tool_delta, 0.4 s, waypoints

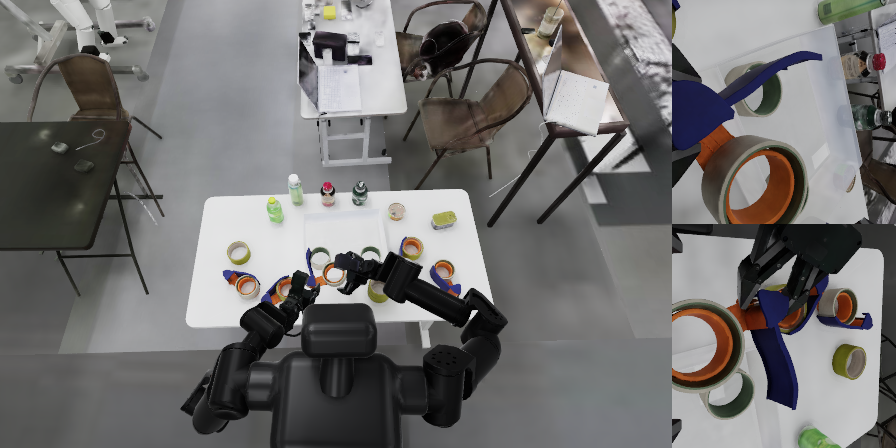R -9 1275 513, -62 75 23, 16 -16 97, 106. L -115 1339 497, 31 62 72, 93 -2 -38, 43. Camera 1474, -2 87 49, 100 2 0

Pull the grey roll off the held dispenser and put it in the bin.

R497501512501501496501 L502511500502500507457
